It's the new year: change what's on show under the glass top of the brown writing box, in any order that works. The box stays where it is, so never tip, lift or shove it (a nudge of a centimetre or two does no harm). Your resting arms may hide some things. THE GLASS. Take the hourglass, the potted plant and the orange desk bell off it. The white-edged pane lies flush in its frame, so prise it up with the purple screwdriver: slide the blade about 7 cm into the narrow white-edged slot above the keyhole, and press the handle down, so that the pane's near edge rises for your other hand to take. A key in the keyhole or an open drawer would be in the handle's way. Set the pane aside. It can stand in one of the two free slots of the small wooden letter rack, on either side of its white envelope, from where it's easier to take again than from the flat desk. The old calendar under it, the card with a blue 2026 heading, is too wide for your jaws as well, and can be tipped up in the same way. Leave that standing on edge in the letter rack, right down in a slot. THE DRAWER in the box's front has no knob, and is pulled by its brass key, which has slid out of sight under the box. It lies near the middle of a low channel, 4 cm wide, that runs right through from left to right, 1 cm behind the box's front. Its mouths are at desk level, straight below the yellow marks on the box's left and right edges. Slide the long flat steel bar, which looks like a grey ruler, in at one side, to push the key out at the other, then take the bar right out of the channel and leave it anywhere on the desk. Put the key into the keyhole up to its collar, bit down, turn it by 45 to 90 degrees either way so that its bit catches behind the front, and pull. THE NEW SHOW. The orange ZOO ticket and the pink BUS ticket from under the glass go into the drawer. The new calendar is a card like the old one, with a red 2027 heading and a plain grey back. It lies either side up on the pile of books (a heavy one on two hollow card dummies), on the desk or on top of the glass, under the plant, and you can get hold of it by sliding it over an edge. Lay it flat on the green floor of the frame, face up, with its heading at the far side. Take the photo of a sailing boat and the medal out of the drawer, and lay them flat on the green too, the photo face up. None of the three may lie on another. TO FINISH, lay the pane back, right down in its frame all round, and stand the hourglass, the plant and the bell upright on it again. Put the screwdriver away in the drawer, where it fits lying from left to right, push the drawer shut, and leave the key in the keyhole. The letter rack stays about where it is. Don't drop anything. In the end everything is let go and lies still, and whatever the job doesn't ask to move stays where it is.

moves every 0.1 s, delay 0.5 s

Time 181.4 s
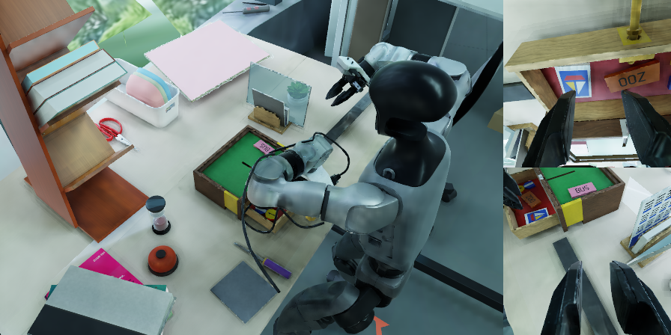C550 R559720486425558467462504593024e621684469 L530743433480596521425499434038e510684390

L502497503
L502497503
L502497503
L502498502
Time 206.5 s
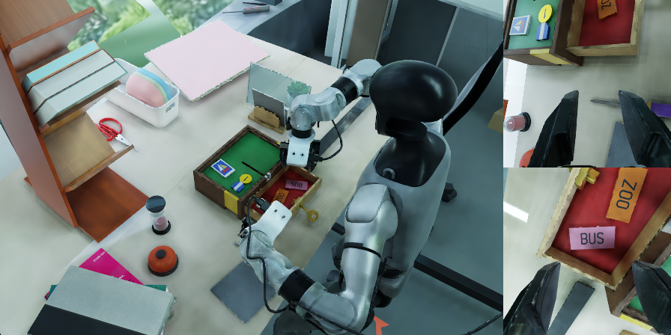C550 R535733445497599485402500522062e571683469 L507733395501571571573548451034e538697329

R498494496 L514516486484529501500
R498496497 L512516485483529499500
R499497498 L511517484483529498500
Re499494499 L508517484482530497500
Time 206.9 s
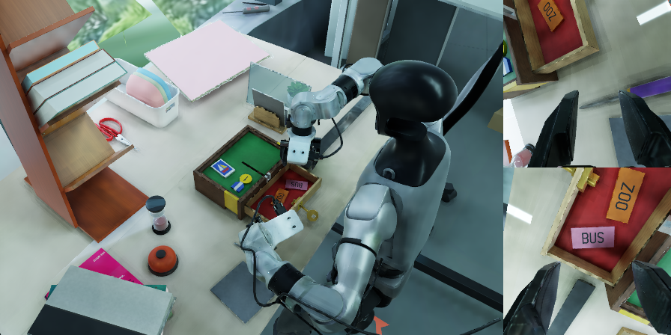C550 R536731445497599485402501522062e571682469 L513737391517584552538543418034e532694332

Re499494499 L508518484482530496500
L505516484482530496500e478501527
R501503501 L504514485483530496500e477489529
R500502501 L503513484484528496500
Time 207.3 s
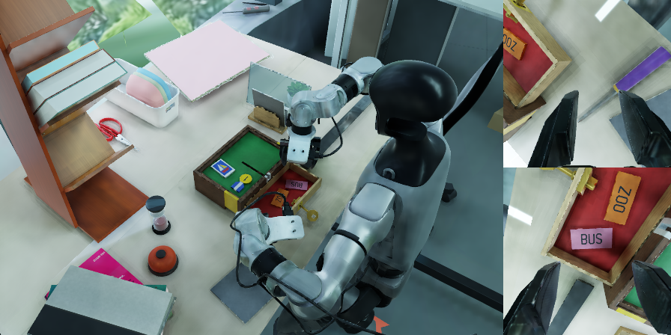C550 R535730444497599484402500521062e571681469 L515739389526591532508531405034e525692337

L505515484484525494500
L505512488488520494500
L503510489490516495500
L504507491493509496500
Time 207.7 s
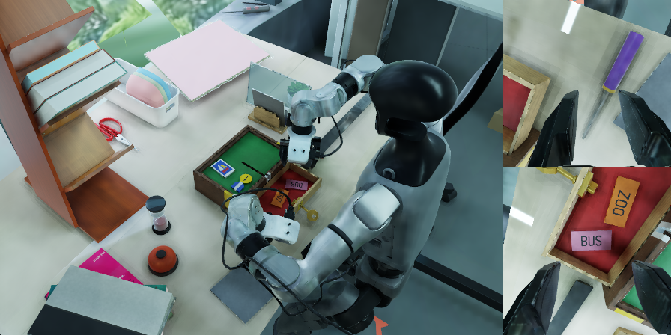C550 R535730443497599484402500520062e571680469 L513742386531595501467512406034e516695348

L503504495496504497500
L503502497
L502501500
L502500501
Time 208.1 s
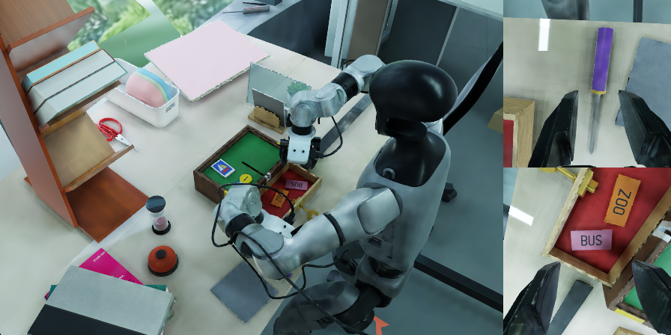C550 R535730443497599484402500520062e571680469 L513745384531593482445502416034e511691356

L502500501
hold
hold
hold
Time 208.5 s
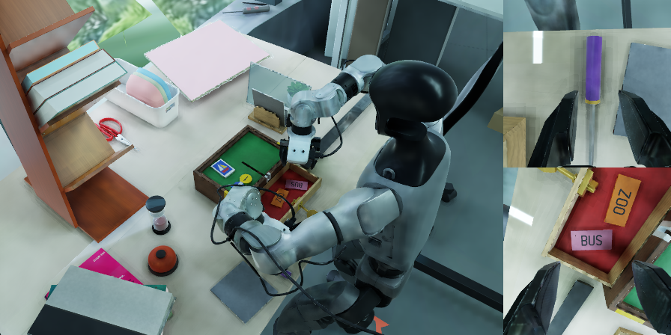C550 R535730444497599484402500520062e571680469 L514746382532591475441499419034e510691358

hold
L503507500
L505513499500501500500
L504518498
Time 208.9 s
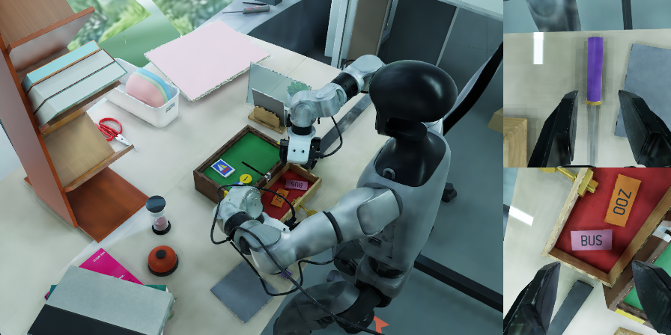C550 R535730444497599484402500520062e571680469 L514746382533591475441499419034e510692358

L502517498
L500516498e499501504
L499515498e498498505
L499511496
L501507495
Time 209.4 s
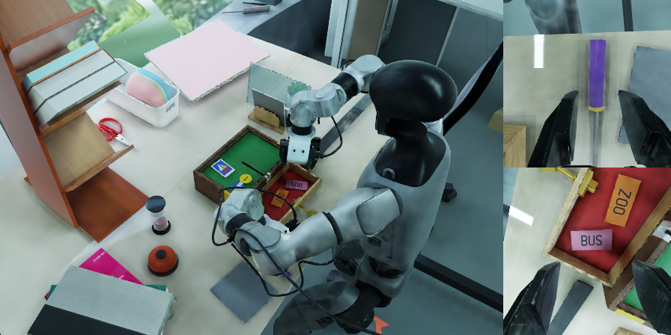C550 R535730444497599484402500520062e571680469 L515749382534591475440500420034e510693359

L500503498
L500501498
L500501498
hold
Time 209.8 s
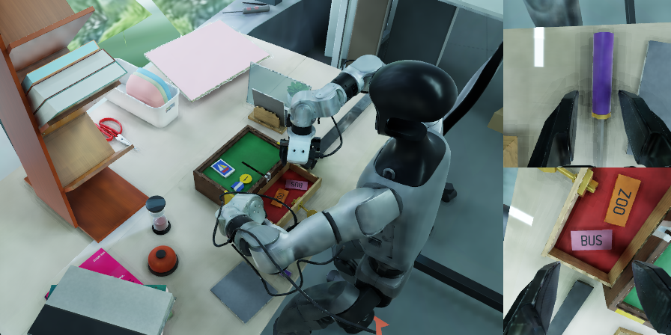C550 R535730444497599484402500520062e571680469 L516754382533591476440500420034e510694360

hold
hold
hold
R505498499497507503500 L500501500500500500467
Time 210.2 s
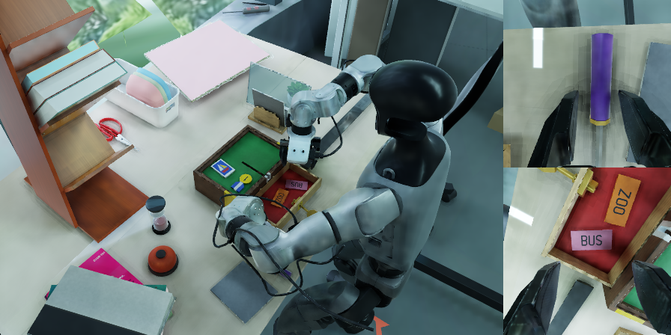C550 R535730444497599484402500520062e571680469 L516755381533591475440500420034e510694360

R510497498495513506500 L500501500500500500467
R516493501490520510500 L500500500500500500481
R517490506488524513500 L500500500500500500486
R516485519485526516500 L500500500500500500486
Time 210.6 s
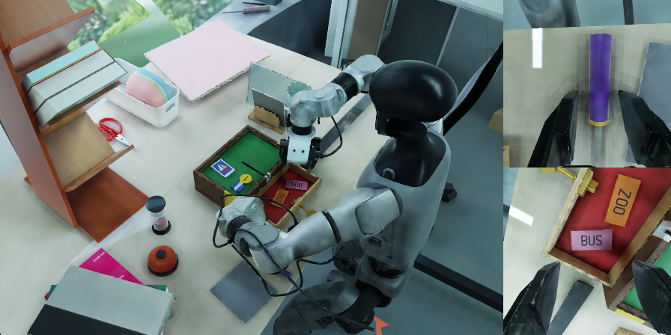C550 R535730444497599484402500520062e571680469 L516755381532591475440499420034e510694360

R514482526485524517500 L500500500500500500486e498494503
R512480539484523518500 Le498493503
R509476544483521520500
R508475551482520520500 L501490499
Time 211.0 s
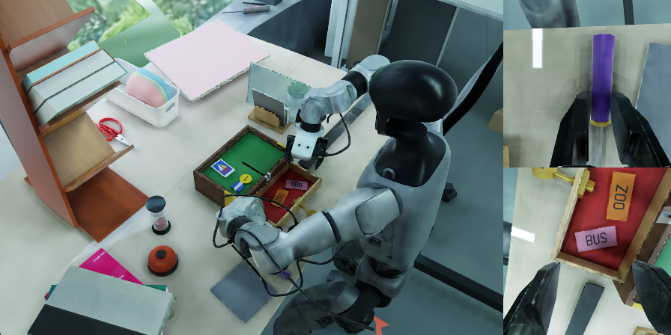C550 R539730445486597478408495539062e579683472 L516755381532591475440499420016e510694360

R508475553482518520500 L500480500
R507475551484516519500 L504472506502491500490
R509477548486515517500 L509471513504482500490
R510481540489513514500 L513475521505473500490
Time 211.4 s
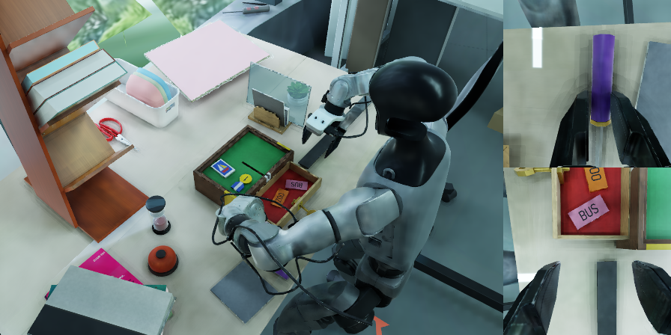C550 R548728456463588470428493569062e602685475 L516755381532591475440499420016e510692360

R512485536491512511500e507506497 L514479527505468500490
R510489527493509508500e505509498 L514482533504465500490
R509491522494507507500 L513481538504464500490
R505492514497504504500 L513482544503464500490
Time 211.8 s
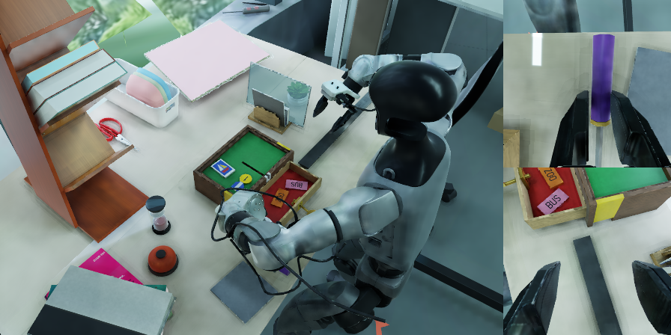C550 R554724473440572466448498585062e617680470 L516748381532592477445499417016e510688358

R503497506498502502500 L512482546502464500490
L511485550501463500490
L510487553500463500490
L507492555499463500490
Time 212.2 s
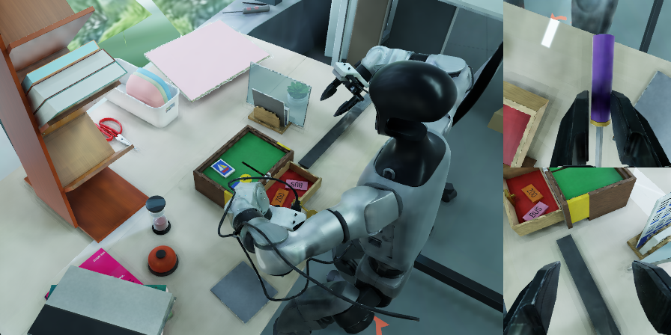C550 R558721484428561467460502592062e620682469 L520742389537593492479501402016e512682353

L505495557499463501490
L503500555498464502490
L499502554498465503490
L496507546499470504490
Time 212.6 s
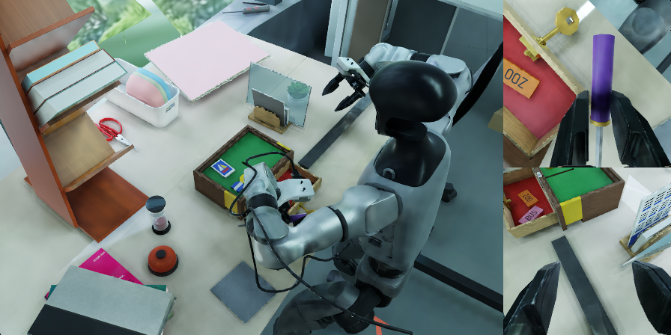C550 R559721486426559468462503593062e620682469 L525736405537592509520502402016e511680357

L492509538500474504490
L490514523501484504490
L491517513502492504490
L491516507502497505490
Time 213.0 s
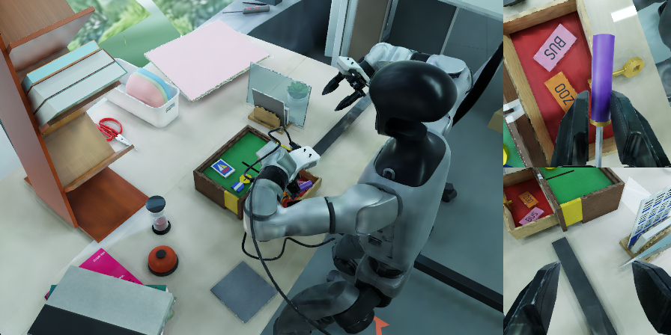C550 R559720486425558468463503593062e620682469 L532736426532592521561497420016e507684373

L494514507503500505490
L493512507503501505490
L493512506503501504490
L493507506503501504490
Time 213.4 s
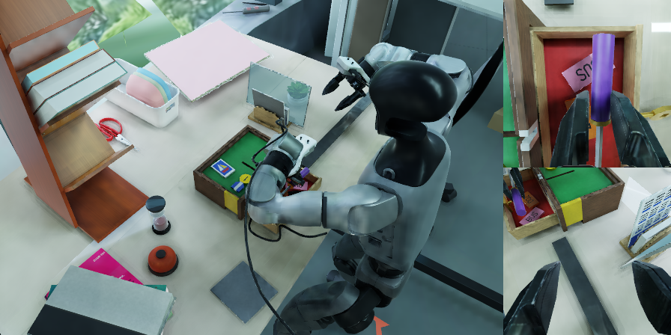C550 R559720486425558468463503593062e620682469 L531742435527593525577495437016e508689383

L494501506503501505490
L494499506502501505490
L494499505502500505490
L494499505502500505490
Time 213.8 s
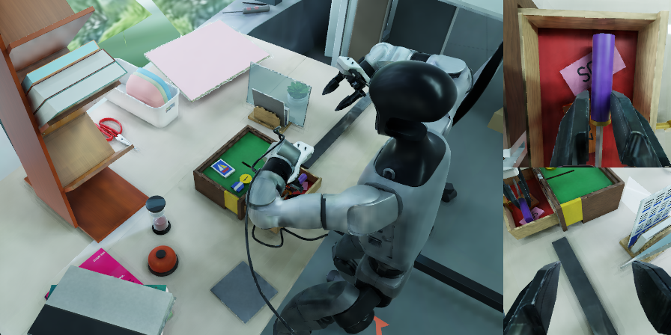C550 R559720486425558468463503593062e620682469 L531748435527593525577495437016e509693383

L494499505502500505490
L494499505502500505490
L494499505502500504490
R500502495506496503464 L494499505502501504514
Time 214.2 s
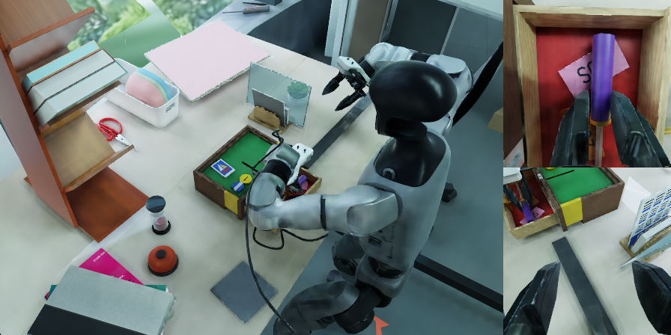C550 R559720486425558468463503593062e620682469 L531748435527593526577495436016e509693383

R499504490511491506464 L494499504502501504512
R498506482519485510477 L494499504502501504509
R496506478524480512494 L494499504502500505500
R496509472525477512500 L494489504502500505500
R494509469526476514500 L494479504501500505500
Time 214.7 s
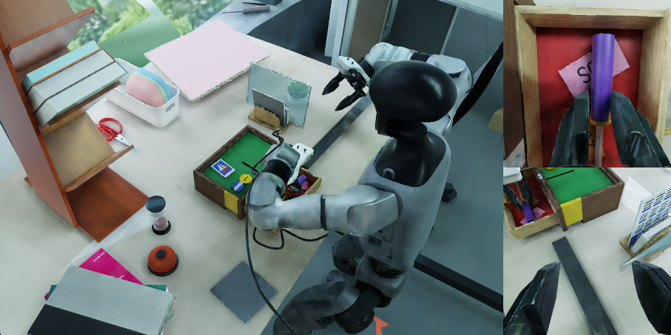C550 R559720486425558468462503593056e621682469 L531748435527593526577495437016e509693383

R496515463525476512500 L495467505502500504500
R496517458526476512500 L496461505502500503500
R494518452526476511500 L486464497505496502500
R494521448526477511500 L478467491508492501500
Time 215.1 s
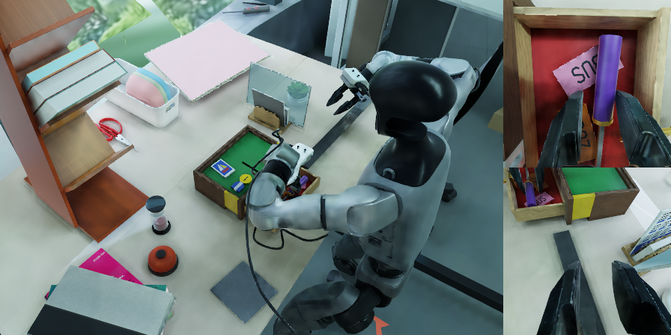C550 R559724481425558468446476581026e623682467 L531748435526593526577496436026e509692383

R492523443527478511500 L462473480514486499500
R492526440528480511500 L456477475519483497500
R491527439529482509500 L448478470522482496500
R490525440529484509500 L451474475525485496500
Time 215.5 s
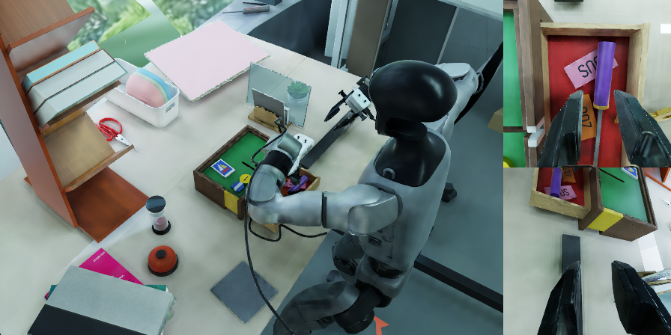C550 R557729469427558465433447552026e625685466 L529737435525593527578497438026e508688379

R491523446526487507500 L449473476524486497500
R493521450523489506500 L448473478523486497500
R495524467516493503500e492542480 L453475482521489497500
R495526479509495503500e494530482 L454477481519489498500
